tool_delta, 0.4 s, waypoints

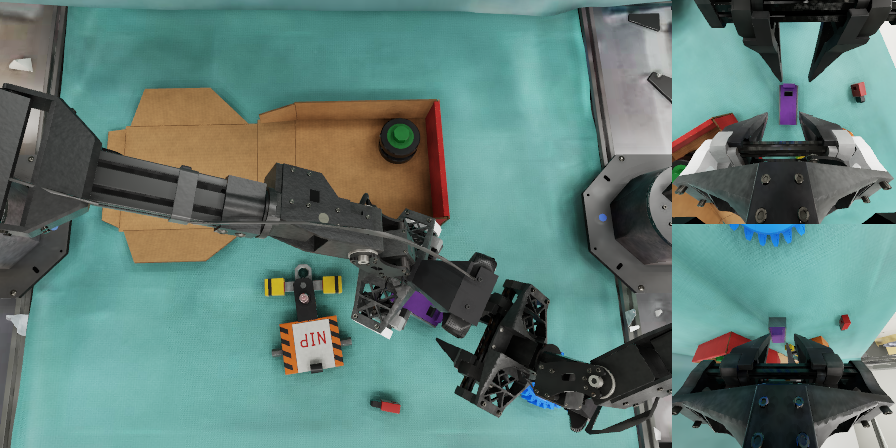R 172 618 -6, -45 87 23, -48 -2 -88, 39. L 116 627 47, 38 90 -19, -46 1 -89, 54. Camera 680, 2 98 21, 100 -2 0

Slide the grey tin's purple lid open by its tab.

R502492515502501502501 L486508524498497501501
